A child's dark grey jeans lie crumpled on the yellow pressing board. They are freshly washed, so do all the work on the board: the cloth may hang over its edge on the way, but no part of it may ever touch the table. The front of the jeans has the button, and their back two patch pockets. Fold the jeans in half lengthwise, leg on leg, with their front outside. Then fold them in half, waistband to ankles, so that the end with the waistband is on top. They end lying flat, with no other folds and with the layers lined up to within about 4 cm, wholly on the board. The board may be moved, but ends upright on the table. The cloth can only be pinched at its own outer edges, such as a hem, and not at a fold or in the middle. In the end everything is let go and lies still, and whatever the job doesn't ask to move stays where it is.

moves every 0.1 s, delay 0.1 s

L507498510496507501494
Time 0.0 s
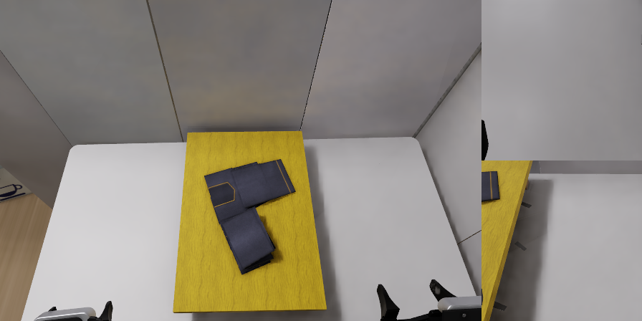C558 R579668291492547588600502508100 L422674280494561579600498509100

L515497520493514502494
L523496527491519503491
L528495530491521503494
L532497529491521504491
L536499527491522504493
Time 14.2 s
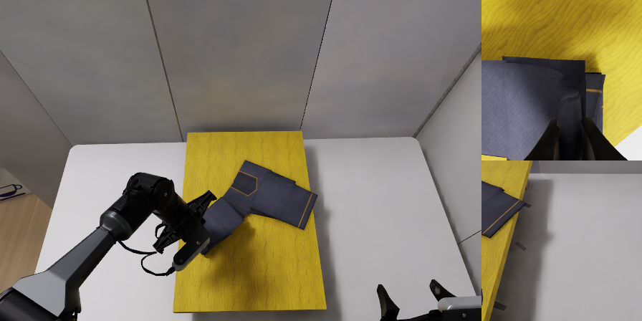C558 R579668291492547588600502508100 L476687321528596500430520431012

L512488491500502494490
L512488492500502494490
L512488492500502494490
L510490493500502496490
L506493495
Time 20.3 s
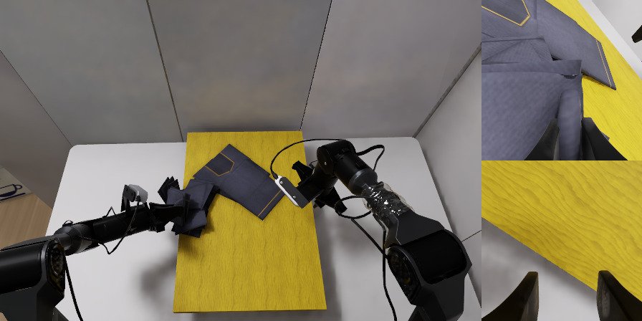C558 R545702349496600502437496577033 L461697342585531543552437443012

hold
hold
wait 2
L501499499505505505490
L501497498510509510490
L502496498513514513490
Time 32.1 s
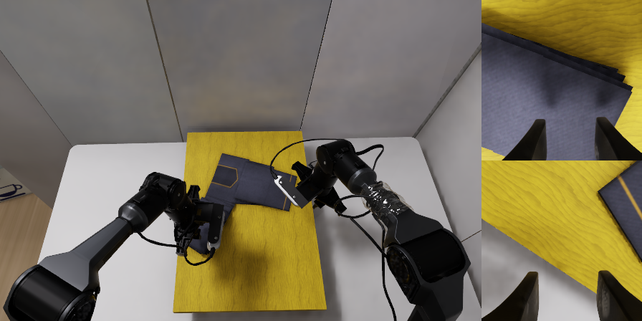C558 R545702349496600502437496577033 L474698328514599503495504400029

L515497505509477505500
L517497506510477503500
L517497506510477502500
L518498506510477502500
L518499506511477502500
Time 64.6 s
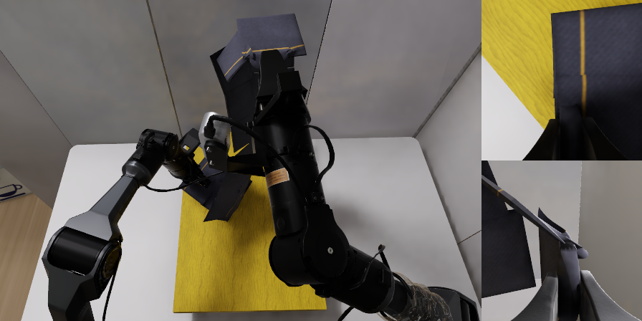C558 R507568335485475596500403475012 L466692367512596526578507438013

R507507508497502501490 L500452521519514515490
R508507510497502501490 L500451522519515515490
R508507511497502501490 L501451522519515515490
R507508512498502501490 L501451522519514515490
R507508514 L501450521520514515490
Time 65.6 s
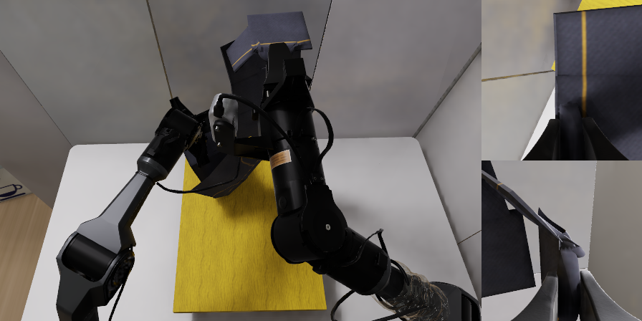C558 R510571344489478597499403477012 L470665382497580560540556428013

R507507514 L501454517517510506490
R508507516 L502449517518510505490
R507507516 L501451516517509504490
R507509518498501501490 L502448516519510504490
R507510520 L502446517520511505490
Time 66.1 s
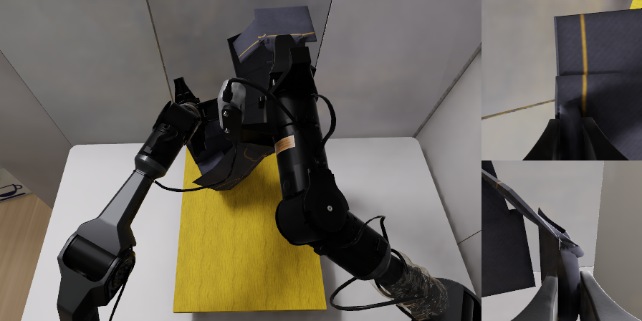C558 R513573349490478597499402478012 L472653388501569573525570433013

R507510518 L500450515518509504490
R506512520497501500490 L498446515520508504490
R505514522497501500490 L497444516521508504490
R505512519497500501490 L496451513519507504490
R506512521497500501490 L496447513520507504490
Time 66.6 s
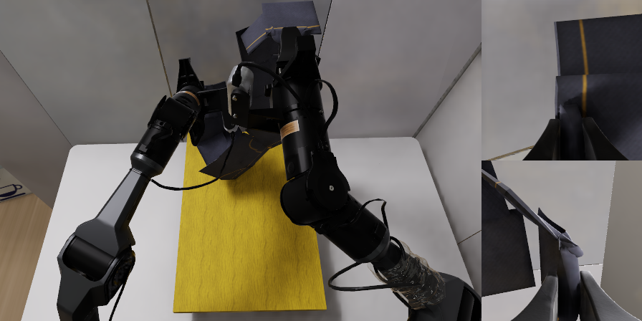C558 R516575356492479598498402479012 L475639394508553584511584447013

R507513522497500501490 L496443512522507504490
R506512520497501501490 L495447510520506502490
R507515523497501501490 L496444509521506502490
R509516527496501501490 L495441508522506501490
R509514524497501501490 L495445505520504500490
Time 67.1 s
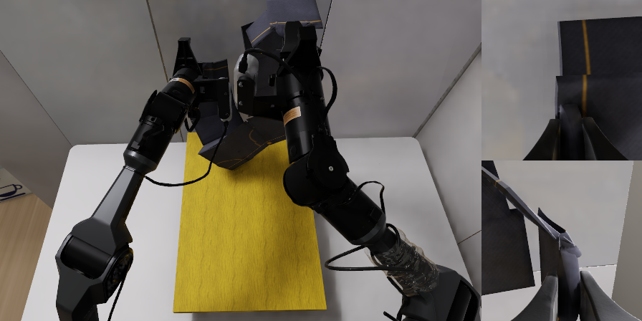C558 R518579365493481598498402481012 L476626399514535593501594465013

R510515525497501501490 L496444504522504499490
R511515527497501502490 L496441503523504499490
R510513523497501502490 L495447502520504499490
R510514525497501502490 L494443501523504499490
R511514527497501502490 L494440500526504499490
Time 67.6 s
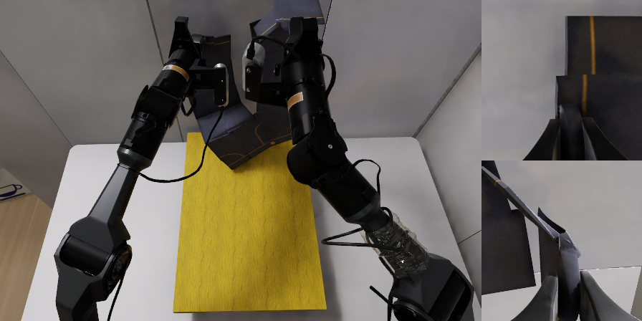C558 R521585375495485599496401485012 L477612402521513597497599487012

R510509520498501503490 L494451499520503498490
R510509520498501503490 L494451498521502498490
R510509519 L493451497522502499490
R509506516 L494457496520502498490
R509507515 L493458496520501499490
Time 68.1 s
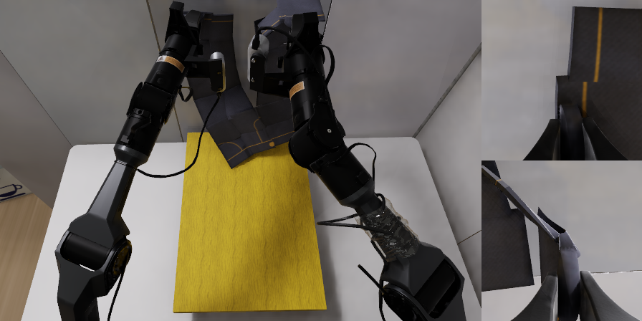C558 R524589383496487599496401487012 L477600404526490596498599511012

R509506513499501502490 L493459495520501499490
R508504511 L493463495518501499490
R508504510 L492465494517501498490
R507503509 L492466493516500498490
R507503508 L492467493515500497490
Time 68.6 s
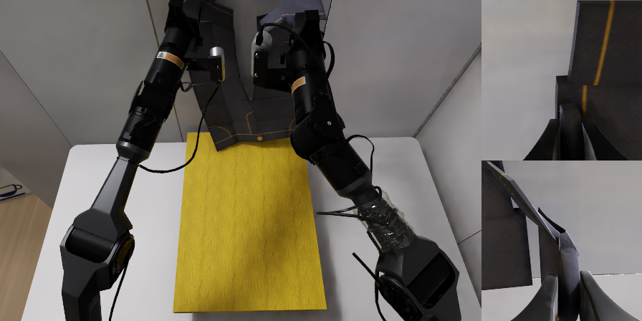C558 R525592387496487599496401487012 L478593406528474592497596528012

R507502508499501503490 L492468492515500497490
R507502507499501503490 L492469491516500497490
R506502506 L492472490514499497490
R506502505 L491473490512498497490
R506501504 L491475490511498497490
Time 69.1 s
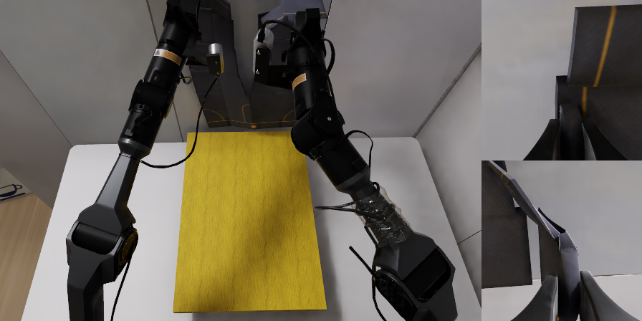C558 R526593390497488599497401488012 L477589406529462588498591541012

R506501503 L492477491509499497490
R505501503 L493477491509500498490
R505500502 L493478490507500498490
R505500502 L492478490507500498490
R505500502 L491478489506499498490
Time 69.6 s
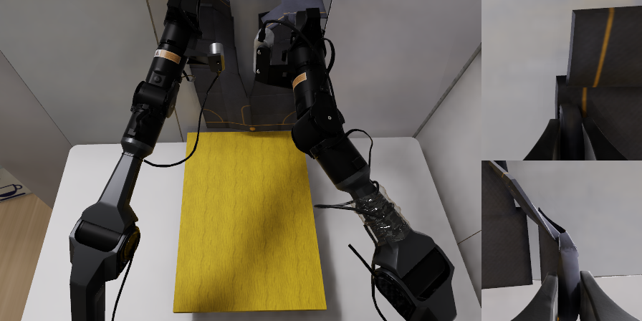C558 R526593391497488599496401488012 L478589407529458586498590544012

R505500501 L491478490506499498490
R504500501 L491479490506499499490
R502500501 L492481491505500498490
L494486493503500498490
L496490494
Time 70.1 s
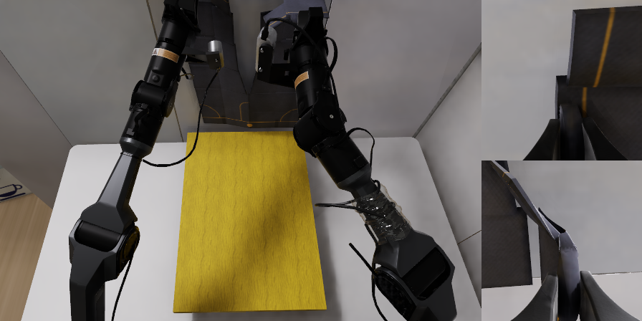C558 R527593391498488599498401488012 L477585405529455584499588548012

L498494496
L499497498
hold
L501502501
L501502501
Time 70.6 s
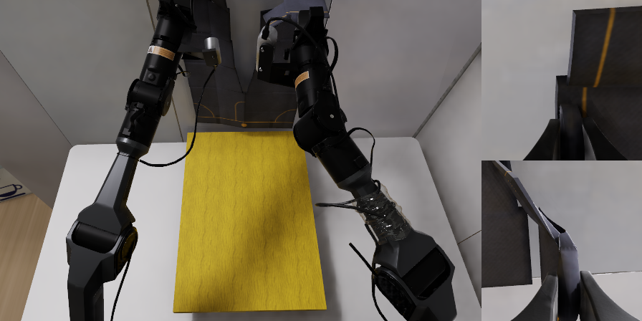C558 R527593391498488599498401488012 L475583404528453584499587549012

L501502501
L501502501
L501502501
L501502501
L501502501
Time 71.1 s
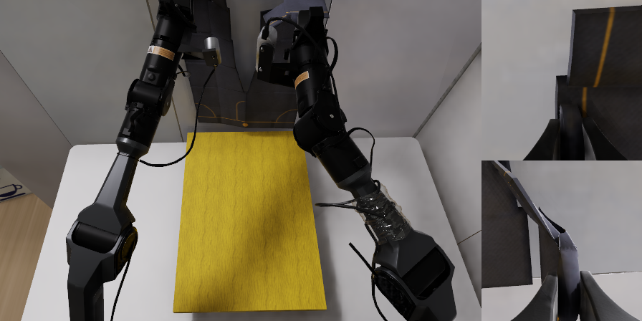C558 R527593391498488599498401488012 L475583404528453584500587549012

L501502501
hold
hold
hold
hold
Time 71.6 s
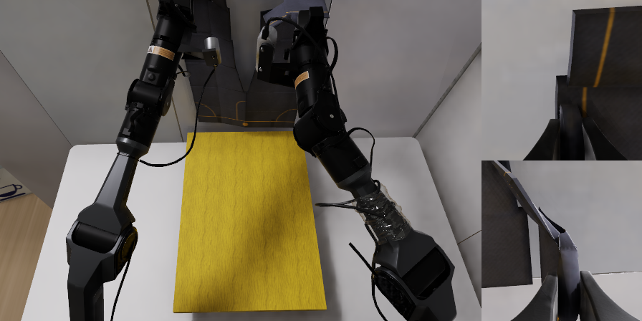C558 R527593391498488599498401488012 L475583404528453584500587549012

hold
hold
hold
hold
R500503497499500500490 L500503500494500501490
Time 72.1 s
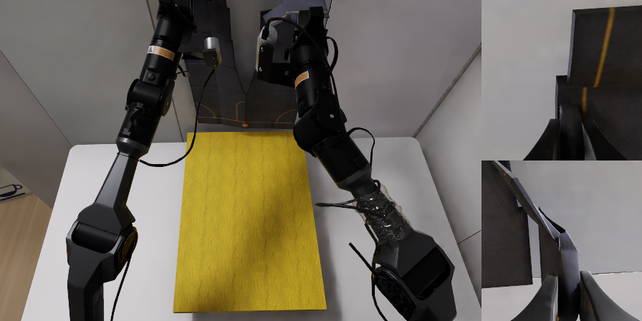C558 R527593391498488599498401488012 L475583404528453584500587549012

R500506494497500501490 L499504500488499501490
R499515487494499501490 L499510492481499501490
R500520480492499500490 L498512482478499501490
R501523474490500500490 L497515473479499501490
R500524472490500500490 L497520472481498501490
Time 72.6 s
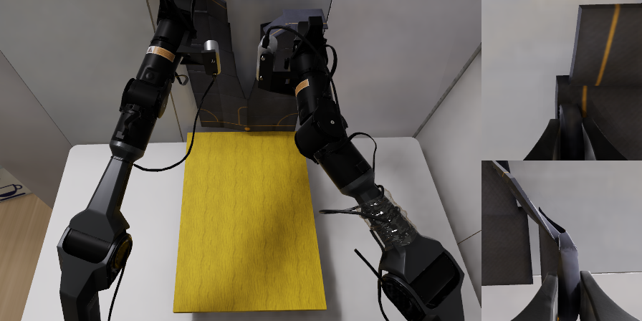C558 R527599387497496600498400496012 L476588401528475593498596526012

R501524478491500501490 L497524479484498501490
R501523484492501501490 L497526486486498501490
R502520491494501501490 L497524493490498501490
R501519495494502500490 L497521497492498501490
R502515496496502500490 L497515498495498500490
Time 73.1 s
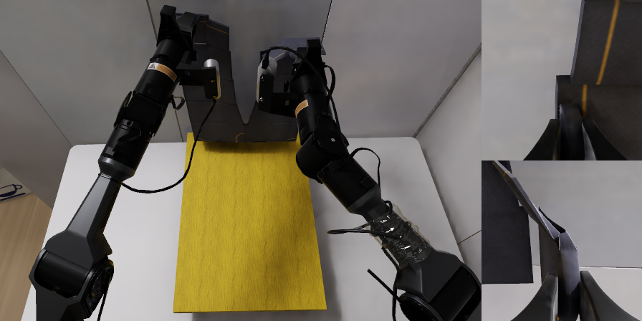C558 R527608383497506600498400506012 L475599395526493596498600508012

R502512496496502500490 L498511498497498500490
R501510493497501500490 L498506494
R501507489497501500490 L498503490
R500506481497500501490 L497500482499500500490
R500504474496500501490 L497497476499501499490
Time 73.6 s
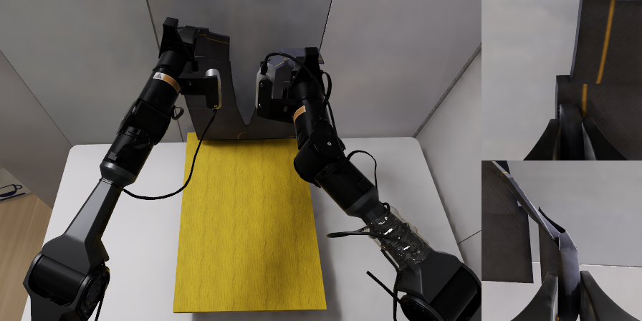C558 R527612381498510599498401510012 L475604393524498597497600503012

R500504468495500501490 L498499469498502499490
R501507465495499501490 L498502466497502499490
R501514468493500500490 L498511468495501500490
R501520472492500499490 L498519471494500501490
R502525476491502499490 L497527475492499501490
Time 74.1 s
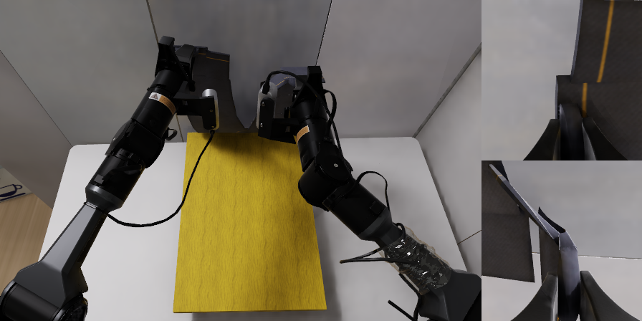C558 R527615369497517599499401517012 L475607380527504596498600497012

R502528478491502498490 L496531477491499501490
R502525478491503499490 L496528478492498501490
R502522477492502500490 L496523478493498501490
R502518473492502500490 L495518474494497500490
R502517470492502501490 L494516471494497500490
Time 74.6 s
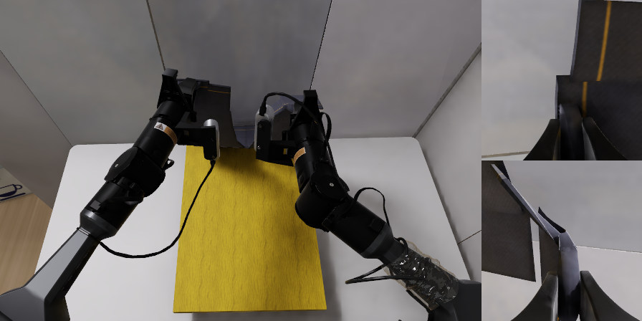C558 R527624361499528596498404528012 L475618371526515595497599485012

R502517465491501501490 L494517466493498500490
R502519463491500501490 L494519464493498501490
R503516469493500500490 L495515471495498501490
R503518470493499500490 L495517471494498500490
R502520468492499500490 L494519469494498500490
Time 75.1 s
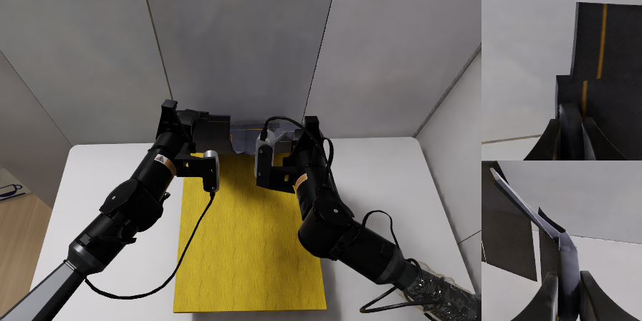C558 R527630349498537593499407537012 L475625357525524594498597476012

R502521467491499500490 L494520468494498500490
R502523466490499501490 L493523467494498500490
R503525467490499501490 L493525467493498501490
R503525468490498500490 L493524469493498501490
R503526469490498500490 L494525469493498501490
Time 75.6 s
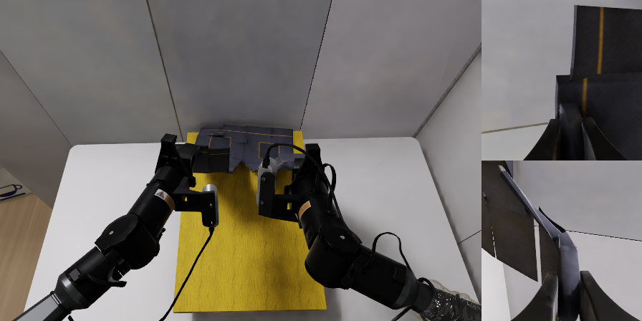C558 R527638337495548587500412548012 L475635343525533591498594466012

R502528469490498500490 L494527469493498500490
R502529469489498501490 L493529468492499500490
R503521478492499500490 L493519479495498500490
R504521479492499500490 L494519480495499500490
R504524477491499500490 L495523476493499499490
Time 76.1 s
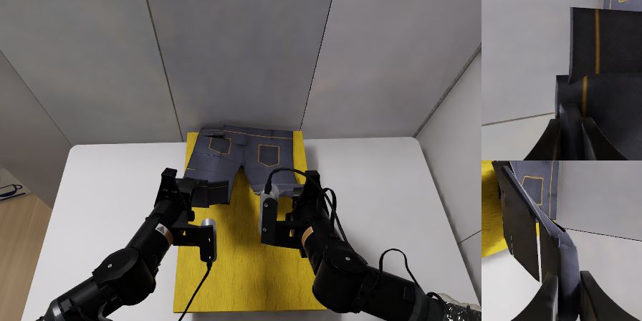C558 R526647327491558581500419558012 L475645331526541587497591458012

R504528473490499501490 L495528470492499499490
R504523478492499500490 L495523477493499499490
R503524479491500500490 L494524478493498499490
R503526479490500500490 L494527476492499499490
R504531476488500500490 L494532472491499500490
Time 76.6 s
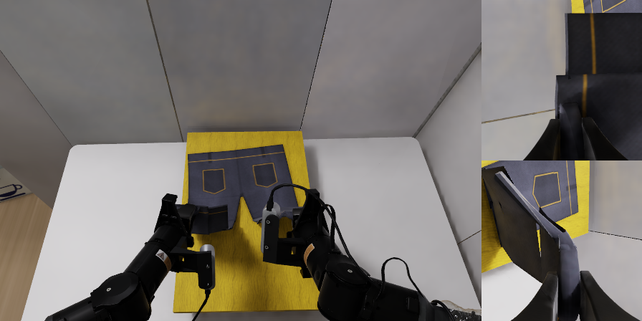C558 R526656319489567573501427568012 L475655320528549582498586449012

R504525480490500499490 L494526479492499500490
R504528478490500499490 L494527480492498500490
R503533475488500498490 L495530478491498500490
R503539471486500497490 L495535475490498500490
R503531476489500497490 L494528481492498500490
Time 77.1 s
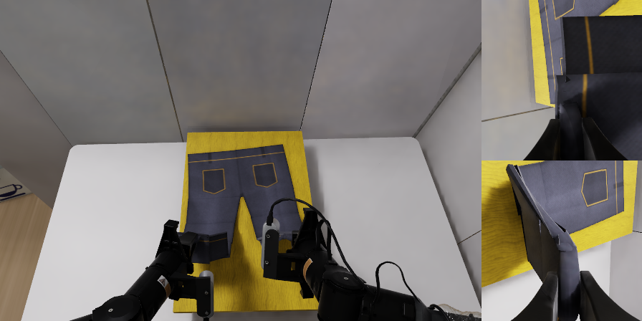C558 R527667310490578562501438578012 L475667310530559575497579439012

R502532476489500497490 L494528481492498500490
R501536475488500497490 L494530480491499501490
R501542471485500496490 L495536477490499501490
R500535476488499497490 L495528482492498501490
R500535476488499497490 L495528481492498501490
